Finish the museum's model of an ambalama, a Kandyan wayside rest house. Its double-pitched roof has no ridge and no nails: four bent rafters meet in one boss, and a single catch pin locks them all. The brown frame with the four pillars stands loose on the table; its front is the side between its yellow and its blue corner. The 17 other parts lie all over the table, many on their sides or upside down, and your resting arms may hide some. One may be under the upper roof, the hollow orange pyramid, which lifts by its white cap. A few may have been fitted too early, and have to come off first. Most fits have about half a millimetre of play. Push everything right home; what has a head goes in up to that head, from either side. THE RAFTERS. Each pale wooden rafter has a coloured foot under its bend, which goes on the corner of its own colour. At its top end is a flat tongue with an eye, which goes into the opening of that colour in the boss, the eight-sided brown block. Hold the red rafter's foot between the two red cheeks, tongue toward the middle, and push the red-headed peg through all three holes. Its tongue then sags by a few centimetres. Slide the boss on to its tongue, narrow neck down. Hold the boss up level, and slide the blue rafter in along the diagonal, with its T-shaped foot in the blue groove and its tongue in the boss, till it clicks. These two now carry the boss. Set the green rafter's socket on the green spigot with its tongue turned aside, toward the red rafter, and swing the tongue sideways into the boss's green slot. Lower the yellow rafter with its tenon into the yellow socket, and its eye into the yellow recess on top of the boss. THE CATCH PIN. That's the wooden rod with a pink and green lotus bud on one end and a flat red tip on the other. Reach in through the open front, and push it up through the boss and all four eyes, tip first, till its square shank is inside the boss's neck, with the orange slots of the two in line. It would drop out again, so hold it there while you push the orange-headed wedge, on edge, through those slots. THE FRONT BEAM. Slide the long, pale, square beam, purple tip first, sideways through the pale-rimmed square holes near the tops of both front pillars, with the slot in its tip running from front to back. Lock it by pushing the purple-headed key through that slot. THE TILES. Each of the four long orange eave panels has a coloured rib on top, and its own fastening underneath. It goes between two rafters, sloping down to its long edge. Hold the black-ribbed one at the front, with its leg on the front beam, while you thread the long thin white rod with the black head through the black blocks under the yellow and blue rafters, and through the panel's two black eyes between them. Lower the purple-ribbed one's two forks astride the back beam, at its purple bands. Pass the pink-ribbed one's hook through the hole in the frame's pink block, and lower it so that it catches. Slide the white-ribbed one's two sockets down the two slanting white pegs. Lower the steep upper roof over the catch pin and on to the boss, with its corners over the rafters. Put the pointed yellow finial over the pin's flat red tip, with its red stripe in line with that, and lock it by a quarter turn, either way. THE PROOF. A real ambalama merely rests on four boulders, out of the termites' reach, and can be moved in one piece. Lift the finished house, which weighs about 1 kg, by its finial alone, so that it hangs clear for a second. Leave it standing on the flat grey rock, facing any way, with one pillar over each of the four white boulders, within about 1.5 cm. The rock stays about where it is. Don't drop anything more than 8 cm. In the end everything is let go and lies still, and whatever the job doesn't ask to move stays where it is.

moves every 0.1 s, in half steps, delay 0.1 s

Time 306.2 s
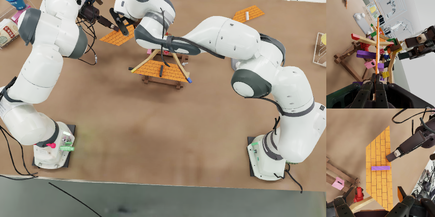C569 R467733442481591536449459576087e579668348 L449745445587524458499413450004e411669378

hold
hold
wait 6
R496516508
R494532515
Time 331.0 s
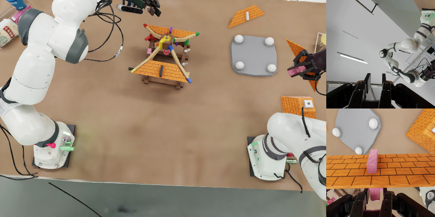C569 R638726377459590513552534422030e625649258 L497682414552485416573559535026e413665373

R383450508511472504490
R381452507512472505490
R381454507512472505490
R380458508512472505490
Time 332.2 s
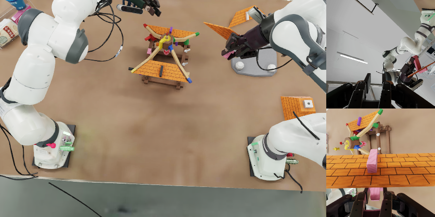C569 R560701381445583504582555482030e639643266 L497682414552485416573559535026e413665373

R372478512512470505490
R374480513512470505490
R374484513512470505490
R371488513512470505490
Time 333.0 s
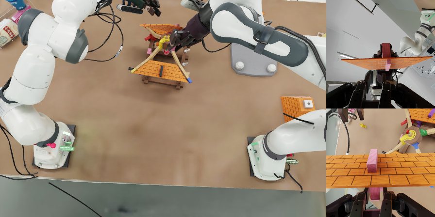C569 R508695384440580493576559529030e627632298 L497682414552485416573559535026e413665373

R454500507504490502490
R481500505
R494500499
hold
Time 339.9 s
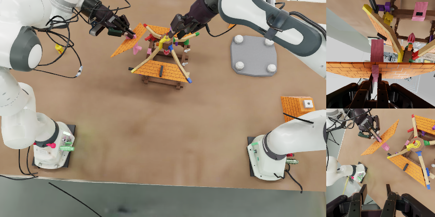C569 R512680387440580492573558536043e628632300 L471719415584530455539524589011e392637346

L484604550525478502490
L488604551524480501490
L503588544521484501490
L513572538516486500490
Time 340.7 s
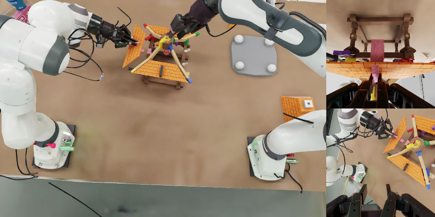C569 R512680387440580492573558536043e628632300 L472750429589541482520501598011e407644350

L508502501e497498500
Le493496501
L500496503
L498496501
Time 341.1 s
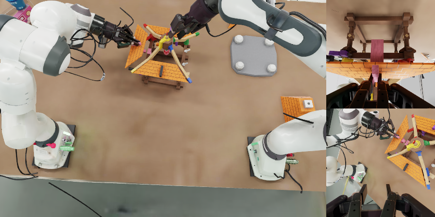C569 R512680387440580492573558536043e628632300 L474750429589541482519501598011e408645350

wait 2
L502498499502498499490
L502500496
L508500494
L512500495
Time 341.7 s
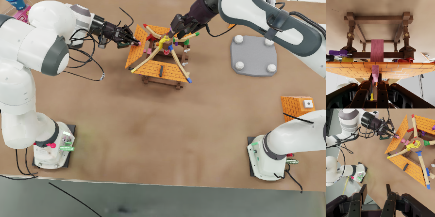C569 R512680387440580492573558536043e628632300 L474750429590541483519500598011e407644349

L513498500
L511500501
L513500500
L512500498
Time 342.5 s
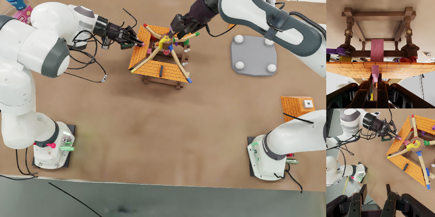C569 R512680387440580492573558536043e628632300 L479750428590541483519500598011e408644348

L513500500
L513500500
L513500500
L513500500
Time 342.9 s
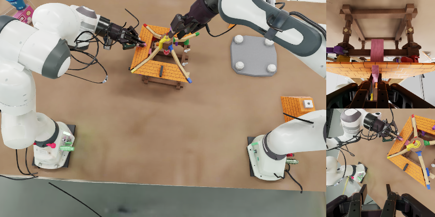C569 R512680387440580492573558536043e628632300 L481750427590541483519500598011e408644348

L511500501
L507500502
hold
hold
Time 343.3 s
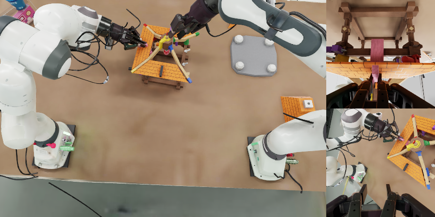C569 R512680387440580492573558536043e628632300 L482750427590541483519500598011e409645348

hold
L501498502500498497490
L498498501
L499502498
L499506498
L499506498
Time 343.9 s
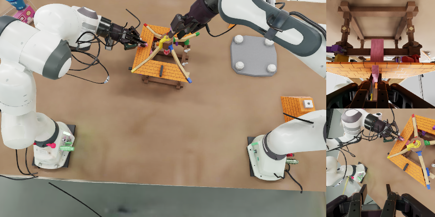C569 R512680387440580492573558536043e628632300 L482750427590540484518500598011e409645348

L500504500
hold
hold
hold
L499500498499500498514
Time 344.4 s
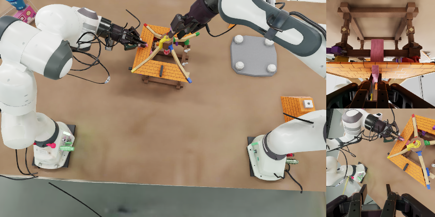C569 R512680387440580492573558536043e628632300 L482751427590540484518500598011e410645348

L499500498499500498510
L499500498500500500510
hold
hold
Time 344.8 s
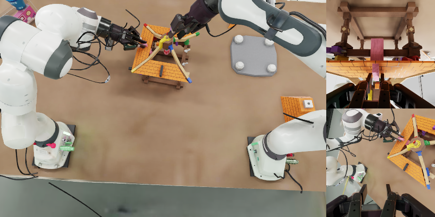C569 R512680387440580492573558536043e628632300 L482751427591539484518500598020e410645348

hold
hold
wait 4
L491496502
L480492504
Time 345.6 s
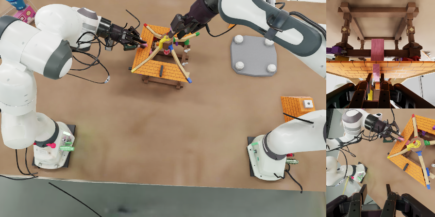C569 R512680387440580492573558536043e628632300 L482751427590540484518500598020e409645348

L468486505
L463482505
L457480507
L454478507
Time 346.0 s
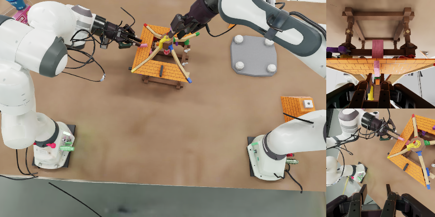C569 R512680387440580492573558536043e628632300 L475748429590540484517500598020e406643348

L455478506
L458480506
L478490502
L494498499
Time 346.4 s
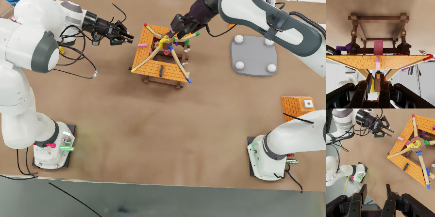C569 R512680387440580492573558536043e628632300 L467744430590540484517500598020e401641348

L503502497
hold
hold
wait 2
R514510514500500497487 L489492499506504501500
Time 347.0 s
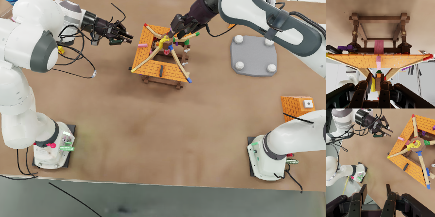C569 R512680387440580492573558536043e628632300 L466744430590540484518500598020e400640348

R527522527502500496487 L477484498510508502500
R556544555505500493490 L454464491519516508500
R571556571508500491500 L439452485530522511500
R582564580508502491500 L442448480533524512500
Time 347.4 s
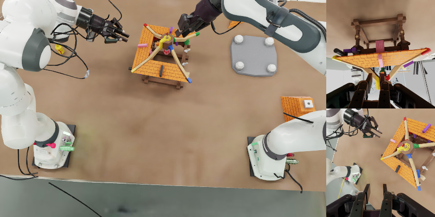C569 R520686395443582494575555537030e628632301 L460740429587545481527489596020e392637346

R578562579508500491500 L451456475533524512500
R578562579508500491500 L458464475534524513500
R579560580508502491500 L458460477534524513500
R580560579508502491500 L451454475538526515500
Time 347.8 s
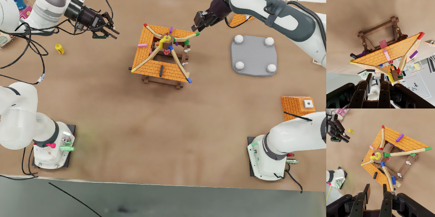C569 R538700411449586499579548539030e628632306 L450730425579557479545469584020e361632340

R579562577508500491500 L450456474541528518500
R578562579508500491500 L449450472542528517500
R579562580508500491500 L442450470542530517500
R579560580510500490500 L442450470545532517500
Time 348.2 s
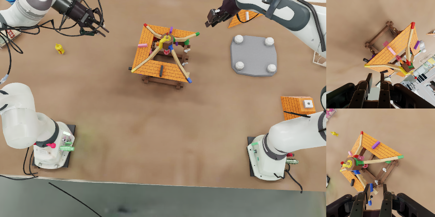C569 R555713428455589505582540540030e627632314 L439720420567572483565453559020e341635330

R579560580508502491500 L445450470544532518500
R577560581508502491500 L444452473544530518500
R580562582508500491500 L444450473544530516500
R579560583508500491500 L450456474538526515500
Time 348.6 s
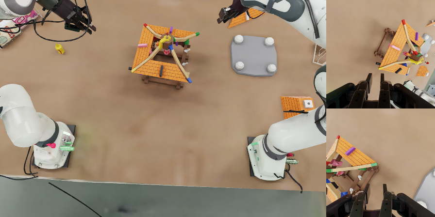C569 R573726444461591511585532542030e627634325 L428709415555584495582448524020e330640315

R577560581508500491500 L455464477531522513500
R577560581508500491500 L472476484523516509500
R579560580508502491500 L481482490515510506500
R579560583508502491500 L489494496508506504500
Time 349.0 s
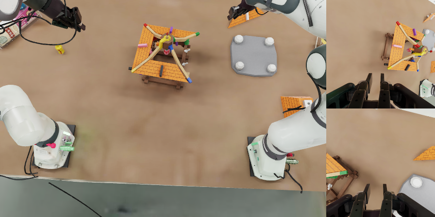C569 R590739461467593516587524542030e627638338 L420702411548588505588452500020e324645305

R579560583508500491500 L496498498
R579562583508500491500
R580560585508500491500
R579560583508500491500
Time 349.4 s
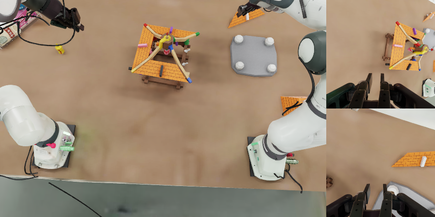C569 R605751475473594521589516543030e629644350 L419701410547588507588453498020e323646304

R579560583508500491500
R579562583508502491500
R579560583508502491500
R568552573506500492500
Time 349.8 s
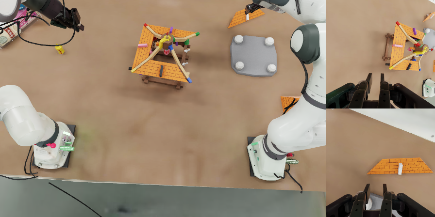C569 R625765494480594528590506542030e632656366 L419701410547588507588453498020e323646304

R559544563505500493500
R540530545503500495500
R527522532
R511508517
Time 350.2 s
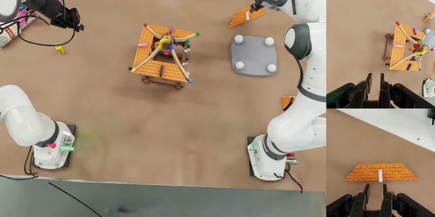C569 R636774505485594531591501542030e634667374 L419701410547588507588453498020e323646304

R505502506
hold
hold
hold
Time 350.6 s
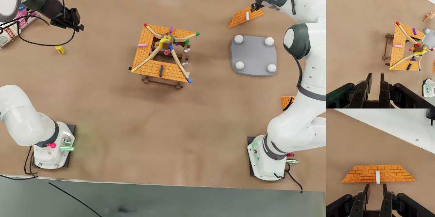C569 R637774506485594531591501542030e635669376 L419701410547588507588453498020e323646304

hold
R498530510502500499500
R494558518
R493564524
R493552524
R492542522503500500500
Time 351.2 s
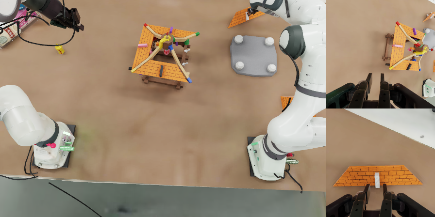C569 R636784508486594531591500542030e634675379 L419701410547588507588453498020e323646304

R494538518
R496532517
R498508510500500500470
R498498504500500500470
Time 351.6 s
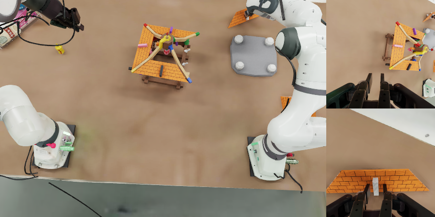C569 R634792512485593533591499542028e634682383 L419701410547588507588453498020e323646304

R500498500500500500472
R500500500500500500483
R500500500500500500489
R500500500500500500489
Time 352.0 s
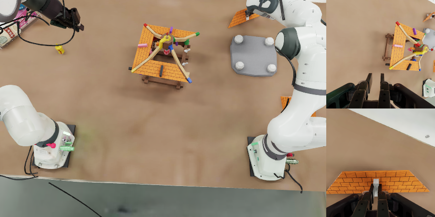C569 R634792512485593532591499542011e634682383 L419701410547588507588453498020e323646304

R500500500500500500489
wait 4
R500490500
R500480500
R500460497
R500450497
R500440497
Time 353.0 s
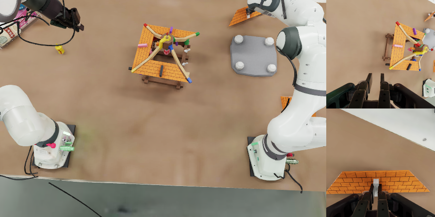C569 R634786512485593533590499543010e634679381 L419701410547588507588453498020e323646304

R500438497
R500464497
R500490497
R500508500
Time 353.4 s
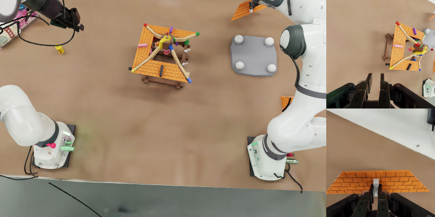C569 R634776512485593532590500543010e634674379 L419701410547588507588453498020e323646304

R500504503
hold
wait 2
R489494486499498498490
R473488470497492497490
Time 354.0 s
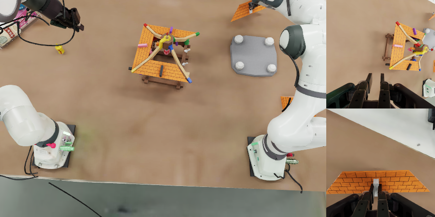C569 R634777511485594532590500543010e634673378 L419701410547588507588453498020e323646304

R445478436494484492490
R429470416492480491490
R421468404491478489490
R425470406493478488490
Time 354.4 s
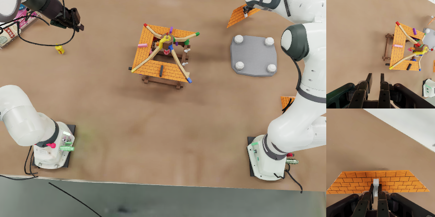C569 R621772498487596526584497554010e629663372 L419701410547588507588453498020e323646304

R428472409491478486490
R425472409491478489490
R425468409491478489490
R428470409491476489490
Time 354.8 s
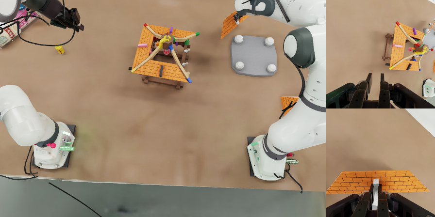C569 R604766479491598518573494568010e623652360 L419701410547588507588453498020e323646304

R425470409493476488490
R424470410493478488490
R425470409493478488490
R424470410490478488490
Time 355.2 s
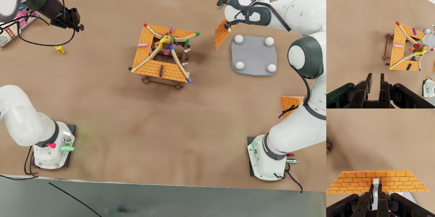C569 R588759460497599511558493581011e620644348 L419701410547588507588453498020e323646304

R425470412491478489490
R425470412491478489490
R426470410491478489490
R425470412490478488490
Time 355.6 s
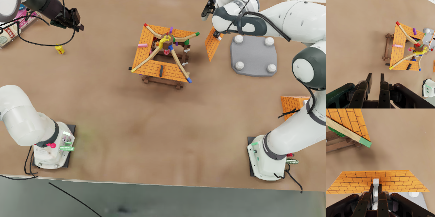C569 R571753441504600504543494590011e617640339 L419701410547588507588453498020e323646304

R425470414493478488490
R425470414493478488490
R430480428492480491490
R436490441494484492490
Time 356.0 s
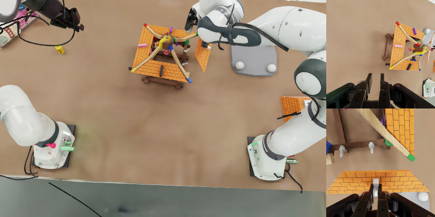C569 R554747423512599500526497596011e615638333 L419701410547588507588453498020e323646304

R449506469496490495490
R456514482496494495490
R473516496
R482512500
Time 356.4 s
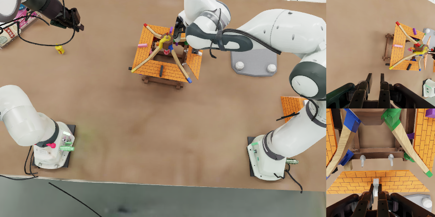C569 R544748416516599498519499598011e611639334 L419701410547588507588453498020e323646304

R493504501
R496500501
hold
hold
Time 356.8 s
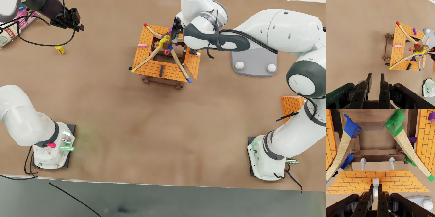C569 R542749416516599498519499598011e610640335 L419701410547588507588453498020e323646304

hold
R500496503
R499492506
R500494503
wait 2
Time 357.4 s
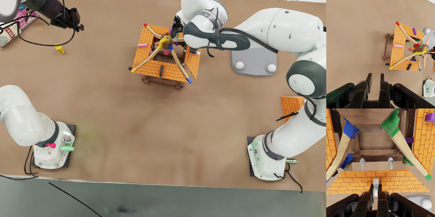C569 R542748416516599498519499598011e610640336 L419701410547588507588453498020e323646304

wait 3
R500498500
hold
R497502500
R493508501
R491510502
R490510503
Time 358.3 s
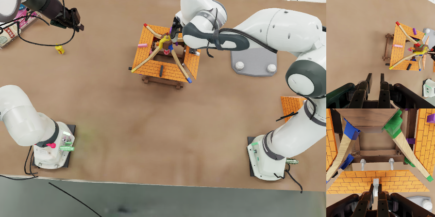C569 R542749416516599498519499598011e609640336 L419701410547588507588453498020e323646304

R490508503
R488510502
R488512502
R490512500
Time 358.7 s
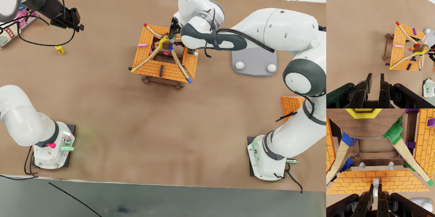C569 R540750417516599498519499598011e608641338 L419701410547588507588453498020e323646304

R492510499
R490510500
R488512502
R488514502
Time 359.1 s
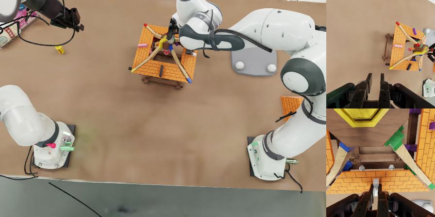C569 R538752417516599498519499598011e607642339 L419701410547588507588453498020e323646304

R494508499
R497504500
R497504500
R497504500
R497504500
R497504500
R497504500
R500500500
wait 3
R500500500500500500514
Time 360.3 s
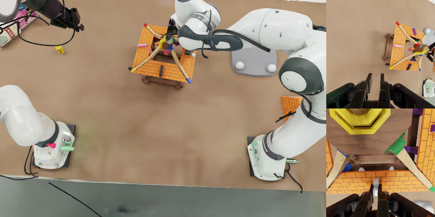C569 R537753417516599498519499598011e606643339 L419701410547588507588453498020e323646304

R500500500500500500510
R500500500500500500510
hold
hold
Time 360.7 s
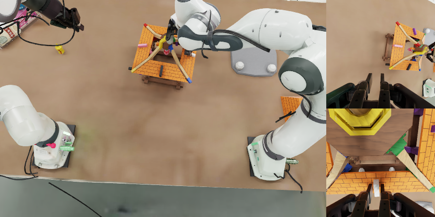C569 R537753417516599498519499598020e606643340 L419701410547588507588453498020e323646304

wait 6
R498488501
R497476500
R494464499
R493462498
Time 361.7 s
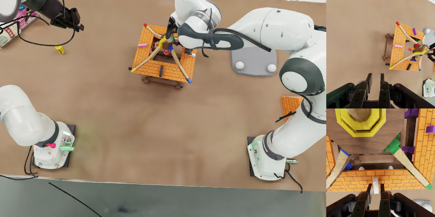C569 R537750418516599498519499598020e607643339 L419701410547588507588453498020e323646304

R490456498
R490452498
R490450498
R492456499
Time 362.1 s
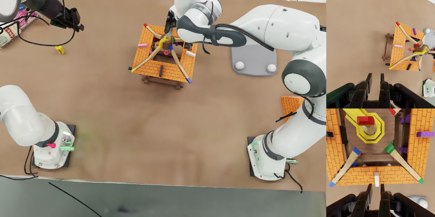C569 R535740418516599498519499598020e607642337 L419701410547588507588453498020e323646304

R494476499
R497494497
R499506498
R499504498
